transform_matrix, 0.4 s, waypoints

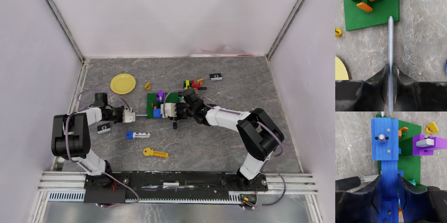R 324 6 75, 31 72 -62, 88 2 47, 29. L 329 237 27, 32 -69 -64, -90 -1 -44, 9. Camera -160 0 962, 48 4 -88, 2 -100 -3
right matrix: -0.347 0.884 0.313 0.324 0.693 0.017 0.720 0.006 0.632 0.467 -0.619 0.075; gripper: 0.029
left matrix: -0.303 -0.896 0.324 0.329 -0.719 -0.008 -0.695 0.237 0.625 -0.444 -0.642 0.027; gripper: 0.009

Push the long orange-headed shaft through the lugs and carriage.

right matrix: -0.348 0.884 0.313 0.324 0.693 0.017 0.721 0.006 0.632 0.468 -0.618 0.075; gripper: 0.000
left matrix: -0.339 -0.865 0.371 0.355 -0.705 -0.028 -0.708 0.225 0.623 -0.502 -0.600 0.042; gripper: 0.000
